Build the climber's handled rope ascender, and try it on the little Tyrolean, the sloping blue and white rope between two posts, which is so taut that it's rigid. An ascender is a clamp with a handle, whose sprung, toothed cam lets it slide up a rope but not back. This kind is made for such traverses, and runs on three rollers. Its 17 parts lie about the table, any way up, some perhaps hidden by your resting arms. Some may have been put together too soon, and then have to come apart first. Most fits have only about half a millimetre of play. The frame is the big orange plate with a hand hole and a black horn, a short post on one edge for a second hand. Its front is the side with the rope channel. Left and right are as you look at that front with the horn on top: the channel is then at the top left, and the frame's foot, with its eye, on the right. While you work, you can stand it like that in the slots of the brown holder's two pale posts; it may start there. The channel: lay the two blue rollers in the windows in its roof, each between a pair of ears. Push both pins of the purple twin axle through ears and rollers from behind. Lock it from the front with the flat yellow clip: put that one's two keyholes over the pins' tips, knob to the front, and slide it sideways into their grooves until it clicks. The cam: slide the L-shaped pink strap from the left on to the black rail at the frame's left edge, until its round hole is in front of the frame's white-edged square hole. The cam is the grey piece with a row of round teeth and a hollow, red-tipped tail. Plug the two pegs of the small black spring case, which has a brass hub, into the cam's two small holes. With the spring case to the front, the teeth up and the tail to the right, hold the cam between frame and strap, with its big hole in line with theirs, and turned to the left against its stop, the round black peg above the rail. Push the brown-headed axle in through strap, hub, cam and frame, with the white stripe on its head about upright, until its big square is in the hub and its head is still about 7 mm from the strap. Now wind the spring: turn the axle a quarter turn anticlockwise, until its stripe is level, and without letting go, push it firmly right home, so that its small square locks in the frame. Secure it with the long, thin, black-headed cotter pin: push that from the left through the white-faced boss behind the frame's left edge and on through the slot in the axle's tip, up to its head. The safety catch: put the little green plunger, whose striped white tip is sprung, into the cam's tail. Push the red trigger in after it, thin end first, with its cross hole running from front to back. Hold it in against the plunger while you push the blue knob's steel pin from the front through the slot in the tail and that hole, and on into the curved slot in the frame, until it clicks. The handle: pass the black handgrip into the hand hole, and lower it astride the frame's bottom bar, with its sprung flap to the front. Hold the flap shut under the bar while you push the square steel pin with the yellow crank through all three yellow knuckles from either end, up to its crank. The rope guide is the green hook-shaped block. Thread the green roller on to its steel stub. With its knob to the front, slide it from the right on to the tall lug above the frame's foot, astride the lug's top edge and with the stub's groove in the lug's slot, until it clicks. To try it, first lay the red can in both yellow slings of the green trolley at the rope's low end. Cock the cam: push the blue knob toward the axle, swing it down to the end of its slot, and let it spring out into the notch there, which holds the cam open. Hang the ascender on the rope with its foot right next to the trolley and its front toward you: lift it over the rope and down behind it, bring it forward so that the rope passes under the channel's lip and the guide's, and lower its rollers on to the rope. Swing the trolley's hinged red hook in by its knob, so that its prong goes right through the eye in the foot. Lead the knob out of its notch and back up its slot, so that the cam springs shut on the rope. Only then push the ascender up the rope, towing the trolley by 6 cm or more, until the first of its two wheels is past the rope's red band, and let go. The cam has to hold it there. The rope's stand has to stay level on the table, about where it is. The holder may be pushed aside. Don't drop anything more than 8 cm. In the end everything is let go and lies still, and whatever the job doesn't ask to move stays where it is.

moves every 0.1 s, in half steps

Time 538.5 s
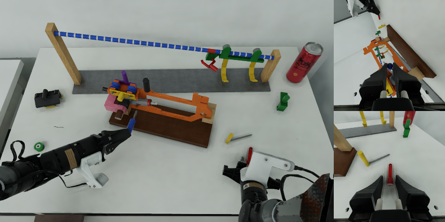C560 R554673308522563575596501471029 L472645316578532553452586519013

R504504498
R504504498
R503504496
R501504497
